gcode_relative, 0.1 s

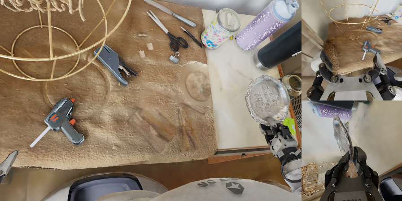R 292 -405 96, 93 -2 -37, -37 -16 -92, 3. L 251 339 154, 92 -28 -27, -29 -96 1, 126. Camera 148 188 719, 30 -32 -90, -10 -95 30

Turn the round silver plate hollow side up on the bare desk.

T1 G91 G1 X3.7 Y0.6 Z-1.0 A0.1 B0.5 C0.2 S0.0
